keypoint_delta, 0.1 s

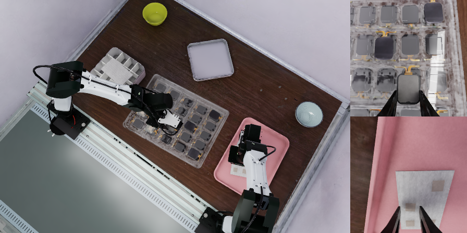R 258 1149 155, 0 100 3, 98 0 -21, 29. L -29 1138 297, 46 85 -25, -50 2 -87, 33. Camera 1175, 0 96 28, 100 0 0

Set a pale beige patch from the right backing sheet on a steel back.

R502506500503500496494501496 L501510500501502509491503491
